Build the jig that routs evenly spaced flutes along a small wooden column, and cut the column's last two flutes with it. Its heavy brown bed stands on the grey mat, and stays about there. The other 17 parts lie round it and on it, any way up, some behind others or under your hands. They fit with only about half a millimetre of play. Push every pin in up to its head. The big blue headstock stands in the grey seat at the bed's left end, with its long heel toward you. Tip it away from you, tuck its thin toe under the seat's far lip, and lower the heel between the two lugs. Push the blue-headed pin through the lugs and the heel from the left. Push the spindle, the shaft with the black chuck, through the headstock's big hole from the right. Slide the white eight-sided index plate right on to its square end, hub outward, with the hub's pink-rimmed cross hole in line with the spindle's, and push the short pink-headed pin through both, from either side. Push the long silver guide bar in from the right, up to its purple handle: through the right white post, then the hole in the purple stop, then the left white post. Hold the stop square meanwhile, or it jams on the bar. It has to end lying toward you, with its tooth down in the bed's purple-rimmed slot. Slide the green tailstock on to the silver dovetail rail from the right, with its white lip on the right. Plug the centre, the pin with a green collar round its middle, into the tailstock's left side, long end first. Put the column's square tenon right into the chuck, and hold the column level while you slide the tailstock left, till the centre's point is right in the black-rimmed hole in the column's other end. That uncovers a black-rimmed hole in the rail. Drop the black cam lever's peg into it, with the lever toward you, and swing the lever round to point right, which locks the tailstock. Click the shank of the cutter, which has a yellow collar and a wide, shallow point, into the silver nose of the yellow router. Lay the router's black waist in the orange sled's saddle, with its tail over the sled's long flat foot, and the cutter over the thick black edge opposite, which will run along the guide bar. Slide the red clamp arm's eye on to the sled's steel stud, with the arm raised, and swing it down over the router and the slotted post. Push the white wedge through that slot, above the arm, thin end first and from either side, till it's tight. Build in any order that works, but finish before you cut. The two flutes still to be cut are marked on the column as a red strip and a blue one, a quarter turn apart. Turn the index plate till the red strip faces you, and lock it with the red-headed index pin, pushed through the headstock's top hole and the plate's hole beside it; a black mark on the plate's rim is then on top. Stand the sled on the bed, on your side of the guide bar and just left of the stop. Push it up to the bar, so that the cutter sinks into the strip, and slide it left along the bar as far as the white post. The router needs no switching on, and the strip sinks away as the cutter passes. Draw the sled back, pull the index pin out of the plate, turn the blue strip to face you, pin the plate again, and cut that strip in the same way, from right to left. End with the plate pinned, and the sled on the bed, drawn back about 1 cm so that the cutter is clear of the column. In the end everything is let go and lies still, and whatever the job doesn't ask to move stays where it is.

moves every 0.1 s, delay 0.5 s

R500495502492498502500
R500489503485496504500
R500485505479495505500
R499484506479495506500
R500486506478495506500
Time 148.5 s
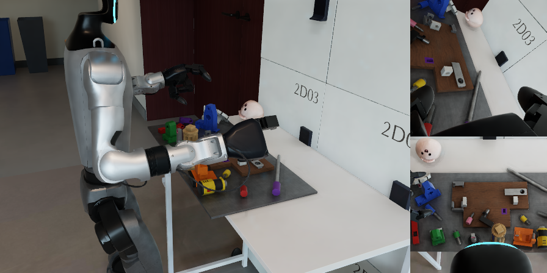C524 R528591459525536590583444500095e454591418 L493591546570547446571443542095e411588536

R500487505478496507500
R500490504478496507500
R500491503478496507500
R500493502478496506490
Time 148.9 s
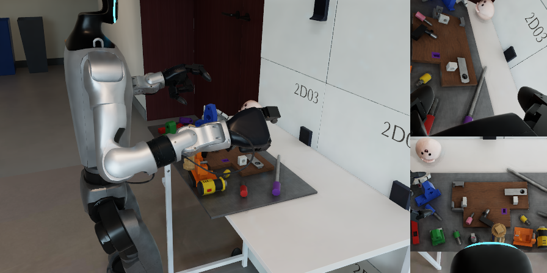C524 R528587461519552583585448513095e458588415 L493591546570547446571443542095e411588536

R500494502478497506490
R500496502478497507485
R501496501478497507489
R502497500478497507486
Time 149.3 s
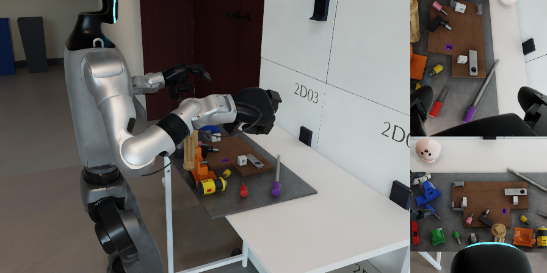C524 R528582463509573568586460532095e468581412 L493591546570547446571443542095e411588536

R503498500477498506490
R503498500477498506486
R503498499477498506489
R504498498477498506486
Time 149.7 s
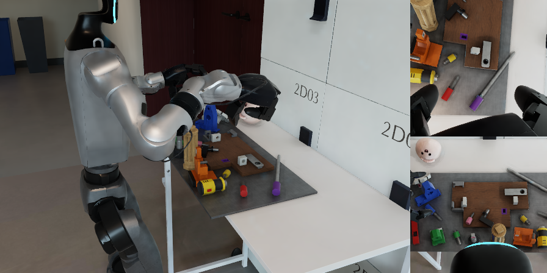C524 R527579466499588547585476546085e478571412 L493591546570547446571443542095e411588536

R504497499477498506490
R504496500477497505486
R504495500477497505490
R504496498485499503493
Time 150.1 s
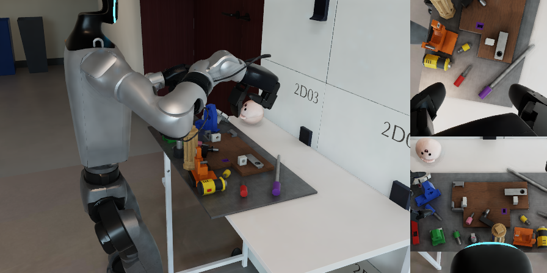C524 R527578468491597522583495556071e486561416 L493591546570547446571443542095e411588536

R504497497493501501500
R504497497
R505495499
R505494499501502498500
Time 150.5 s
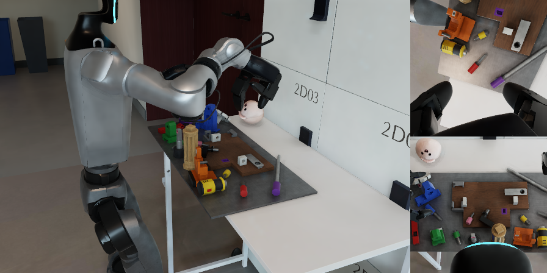C524 R527577469482598490578520560055e491554422 L493591546570547446571443542095e411588536

R505494500501502498500
R504494500
R502496500
R501497500
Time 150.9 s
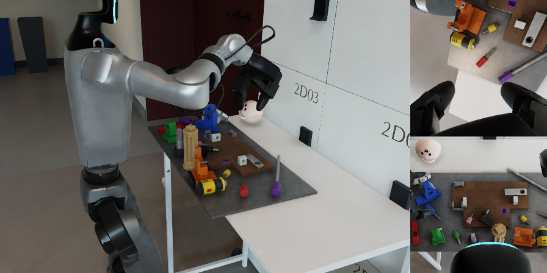C524 R526577468480597483576526559053e492552425 L493591546570547446571443542095e411588536

R501498500
hold
hold
hold
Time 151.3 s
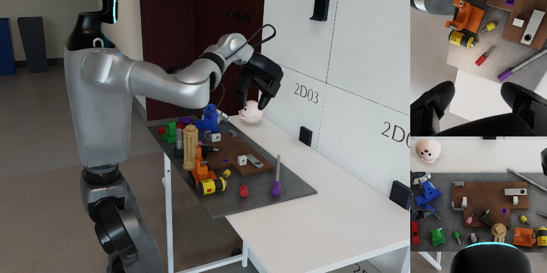C524 R527577468481597484578525558053e492552425 L493591546570547446571443542095e411588536

R503514499502503498483 L504505494504501504484
R505529499503505496483 L507510487508502508484
R506538499503506495487 L510513483510502511487
R506539500503506494479 L511512482511502511478
R506541499502506494482 L511513482511502512481
R506540498502506493487 L510513482511503512486
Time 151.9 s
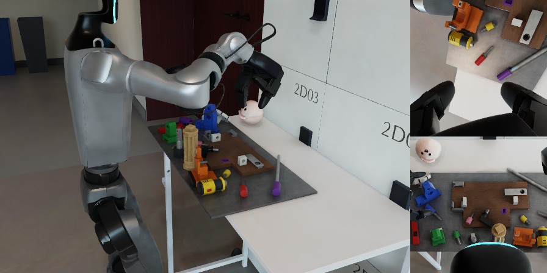C524 R528577468481597485578524558051e492553425 L493591546569547446571443542094e412588536

R506540498502506493483 L510511482512503512478
R507541498502506493486 L511510481512503512482
R507540498502506494490 L510509482512502512487
R507540497502506494491 L510509482512502512479
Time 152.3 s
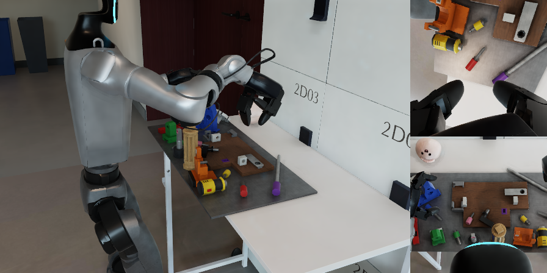C524 R530591467486599491584517551026e491561424 L496596540561562451579449533069e414588537

R506540497503506494494 L511508481512502513482
R506535498503506495500 L510506483511502511487
R506532498502505495500 L511504480512502513478
R505532499502504496500 L512503478514503515481
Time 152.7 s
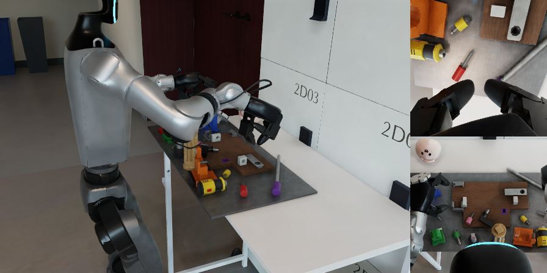C524 R533605467493600495589509545008e488570426 L500599534549576458587457524049e420588538

R501527499 L515507475516503516474
R499519500 L513516476517502517482
R497513501 L512527479516501516491
R496513503 L511533482516501515500
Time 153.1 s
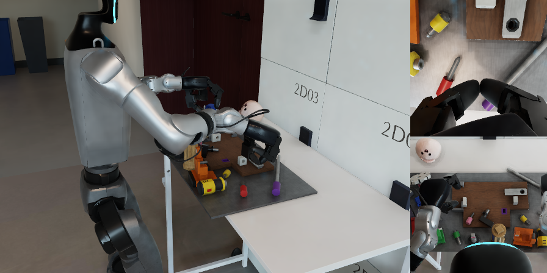C524 R535617466499600498592501538000e484578429 L503602528536587467593468517028e429587538

R495512502 L509528487513501511500
R495511502 L508525490511501509500
R495510503 L508521492510501507500
R495510504 L509520492509501506500
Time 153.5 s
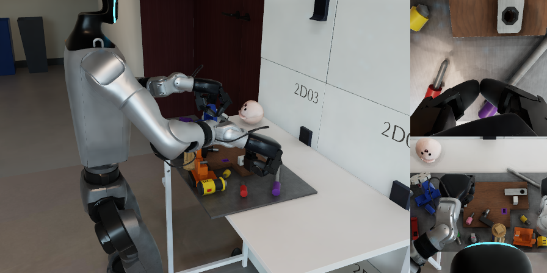C524 R537623465502600499593498535000e482582431 L508604519520596480598481508000e440586536

R495509503 L509515494508502504500
R495507503 L506511498506501502500
R495505503 L505508500504501500500
R494505504 L504506500
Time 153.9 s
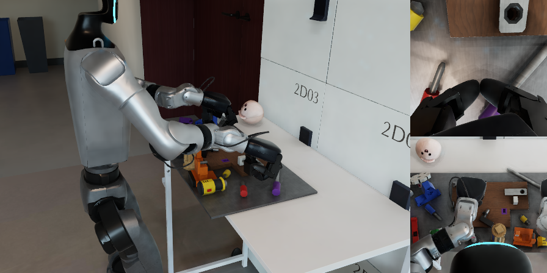C524 R537626465502600499594498535000e482582432 L510615514505600492600496505000e447586531

R494504504 L503507499
R494504504 L502506499
R495503503 L503505499
R497503502 L503505499
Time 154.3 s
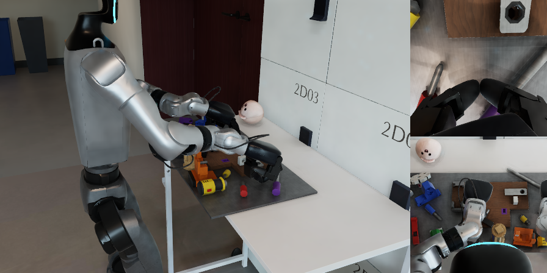C524 R537627465502600499594498535000e482583433 L511621513499600499600501504000e450586526

R498502502 L503505499
L503502499
L503499499
L502499499
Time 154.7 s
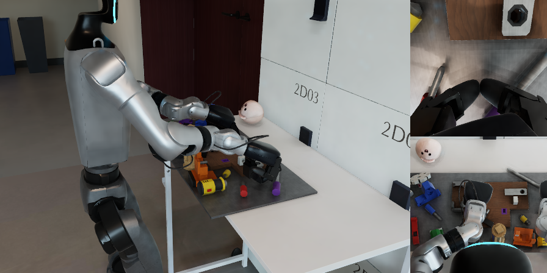C524 R536628465501600500593499536000e481583433 L511625513499600500600501504000e450587525

L502499499
L502499499
L501499499
hold
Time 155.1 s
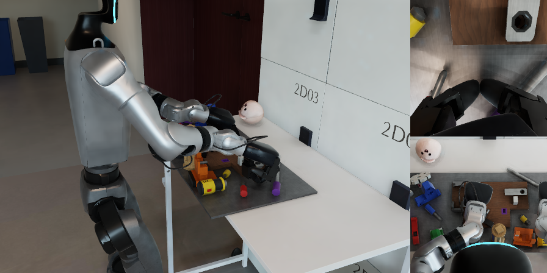C524 R535628466501600500593499537000e481583433 L511626513499600500600501504000e450587524

hold
hold
hold
hold
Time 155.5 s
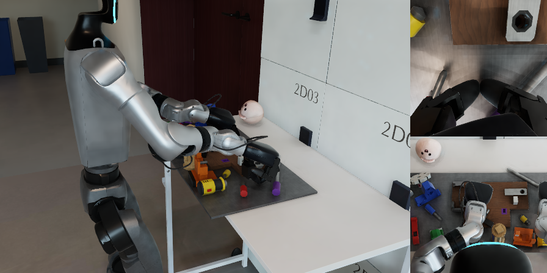C524 R535628466501600500593499537000e481583433 L512626513499600500600501504000e450587524

hold
R500501500 L501501500
R500503500 L501503500
R500503500 L501503500
R500502499 L500503500
R499502499 L499502500
R499502499 L498502500
R499502499 L498503500
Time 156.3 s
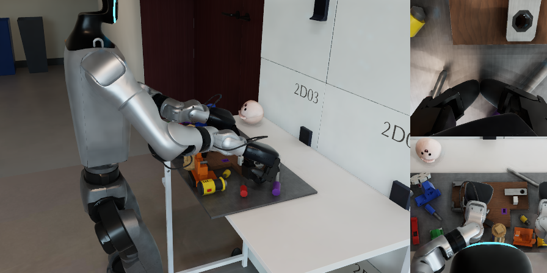C524 R535629466501600500593499537000e481583433 L512626513500600501600500503000e450587524

R499502499 L498502500
R499502499 L498502500
R499502499 L498502500
R499502499 L498502500
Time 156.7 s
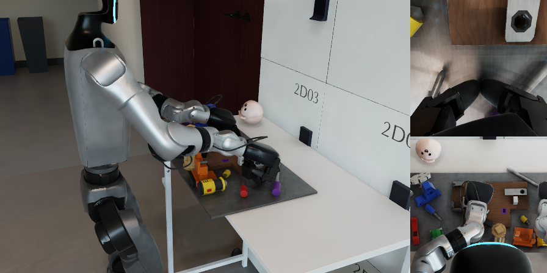C524 R536629466502600500593498537000e481583433 L512626513501600501600499503000e450587524

R499502499 L498502500
R499502499 L498502500
R499502499 L498502500
R499502499 L498502500
R499489499 L498488500
R499477499 L498473500
R498461501499499501500 L498459497498506500514
R498452504499497500500 L501449493498511499508
R494446504497493503500 L498448489496517501513
R490444505496490506500 L496448486494520502511
R489443505495489507500 L495454486492521502519
R488444505496489507500 L495458486492521502516
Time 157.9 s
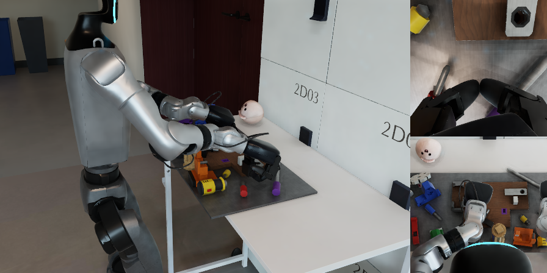C524 R535625465499600499593501536000e482581431 L510623512496600499600504503000e450586526

R489450504496491507500 L496468487493519502521
R490455504497492507500 L497475490494517501517
R493461503498494506500 L498481492494514501514
R494461502498494505500 L499485493495514500518
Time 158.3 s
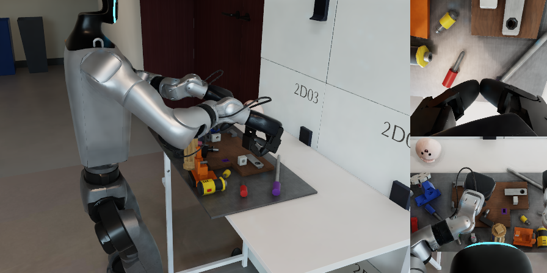C524 R533604466493600494589509544000e488571426 L508606509491599494598508481008e451579534

R494459502498494505500 L499488493494514500516
R494461502499494505500 L500491495495512500513
R497476500500497503500 L499491494494514501517
R500489499 L498491492494517501515
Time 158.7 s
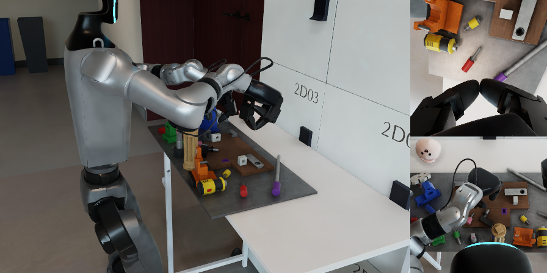C524 R530590467487598488584517552000e491561425 L505600505484598489592511462021e452576538

R501494499 L497491491493519502521
R502494499 L497491490492519502518
R502494500 L497492490491519502522
R502494500 L497491489491520502518
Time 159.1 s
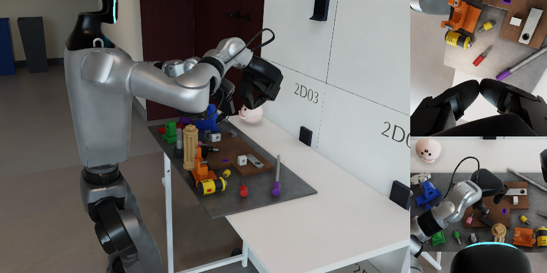C524 R527577468481597483577525558000e492554425 L503598501476596486582512445033e452574539

R502495500 L497491488491520502517
R501497500 L496491488491520503513
L495492489492519503510
L496492492493516502507
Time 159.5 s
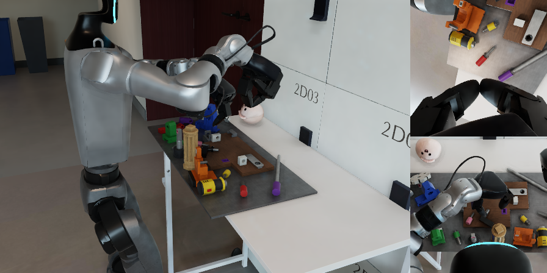C524 R527577468481597483577526558000e492553425 L500598498467593486566512426048e453573538

L498492493494513502506
L498492494494512502505
L499492493494511502505
L499492494494511501505
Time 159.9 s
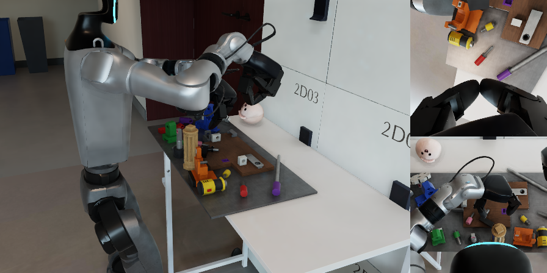C524 R528576468481597484578524558000e492553425 L497598494460590486548508413058e456571536

L500492495495509501505
L501493497497505500505
L503493499498501499505
L504493499498500498505
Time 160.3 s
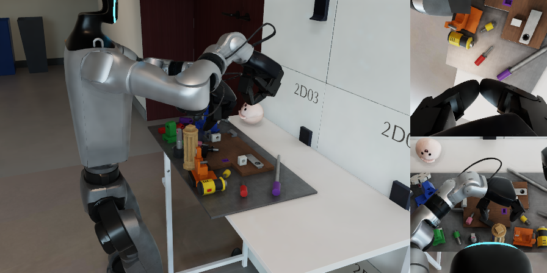C524 R528576468481597485578524558000e492553425 L495597492453588488533505406060e459570533

L504492499
L504492499
L504492499
L504494500
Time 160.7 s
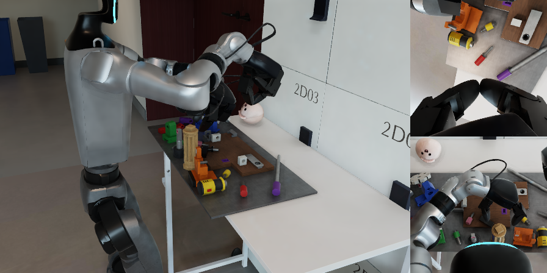C524 R528576468481597485578524558000e492553425 L494597490450586490523502403061e462570530

L503495500
L502497500
hold
hold
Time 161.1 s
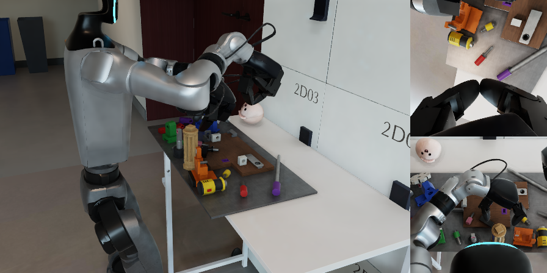C524 R528576468481597485578524558000e492553425 L494597490450586490522501403061e462569530

hold
hold
L497506499
L493513498
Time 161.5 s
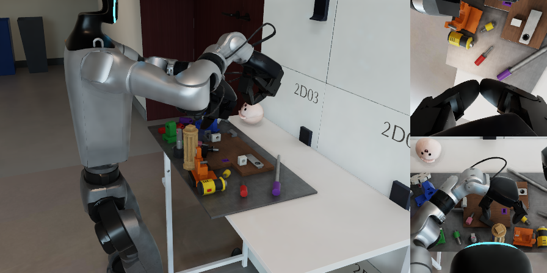C524 R528576468481597485578524558000e492553425 L495596490451586488523500403061e462569530

L490519498
L489522499
L489521498
L490520498501502501500
L492516499
L492514499
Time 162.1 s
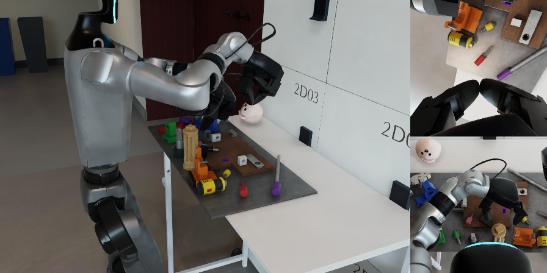C524 R528576468481597485578524558000e492553425 L494597489451586487523499403061e461570531

L492513499
L492512499
L495509499
L495509500
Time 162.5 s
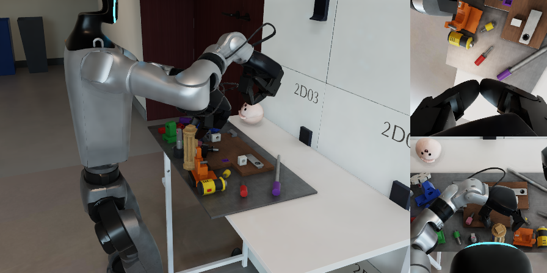C524 R528576468481597485578524558000e492553425 L491603489451587487523499403061e459574531

L494510499
L493512499
L494509499501501500487
L495507500501501500487
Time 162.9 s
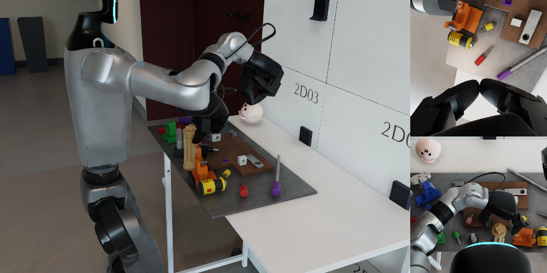C524 R528576468481597485578524558000e492553425 L489606488451586488522499402061e458575531

L496505499501501501491
L496505500501500501495
L496505500
L497504500
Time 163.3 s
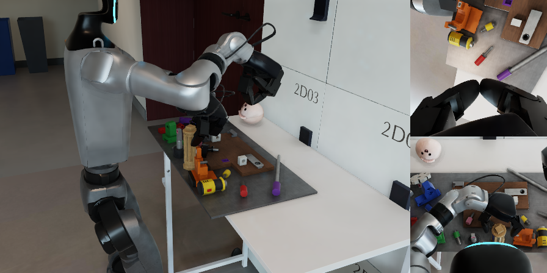C524 R528576468481597485578524558000e492553425 L489608488451587488523499403061e457576531

L498503500
L499502500500500501460
L499501500500500501460
L499501500500500501460
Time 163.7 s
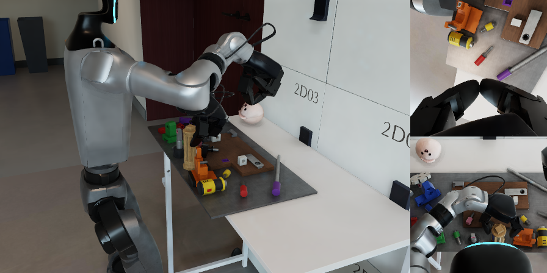C524 R528576468481597485578524558000e492553425 L488608488452587488522499403053e457576531

L499500499500500500469
L499500499500500500469
L499500499500500500469
L500500500
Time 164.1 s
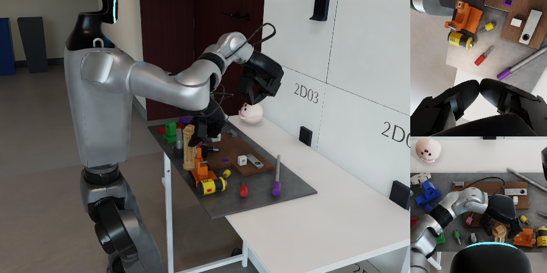C524 R528576468481597485578524558000e492553425 L488609488451587489522500402038e456577532

hold
hold
hold
L500490500
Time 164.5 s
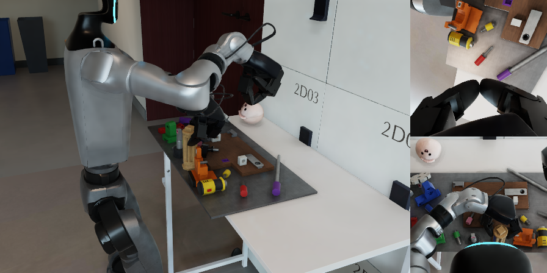C524 R528576468481597485578524558000e492553425 L487609488451587488522500403034e456577532

L500479500
L498476500499493500490
L499479499498486499490
L497486499499480499490
L496490498500478498490
L497493499500477497490
L498492499500476496490
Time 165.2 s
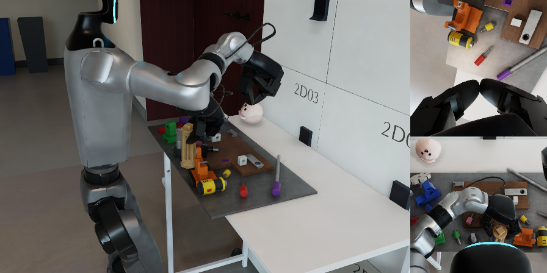C524 R528576468481597485578524558000e492553425 L487606489450586490523502403034e455577533

L498492500500475497490
L498493501501475497490
L498493501501475497490
L498494502501475496490
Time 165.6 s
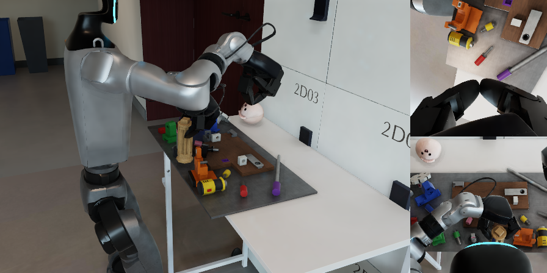C524 R528576468481597485578524558000e492553425 L484603488452586479543502410034e448579537

L497494502501475497490
L496495502502476497490
L495496501502476498490
L495497501502476497490
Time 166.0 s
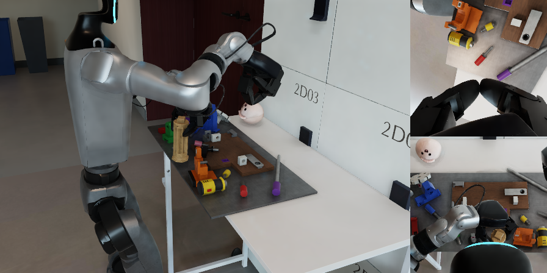C524 R528576468481597485578524558000e492553425 L481602487460586467566502425034e440583538

L497497501501483498490
L499498502501491498490
L500499501501497498490
hold
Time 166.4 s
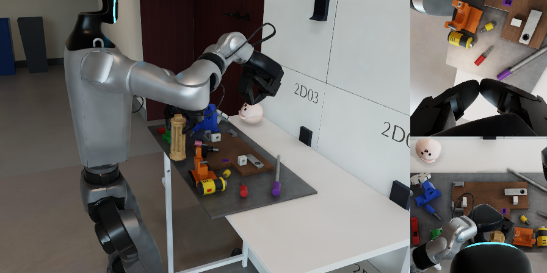C524 R528576468481597485578524558000e492553425 L480601488472587459584502446034e436587537

hold
hold
hold
hold
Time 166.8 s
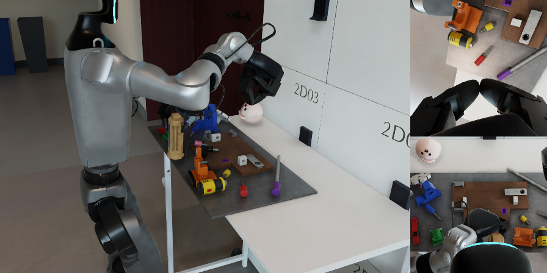C524 R528576468481597485578524558000e492553425 L479600488480587456592502462034e435589534

hold
hold
L505503500
L509506500
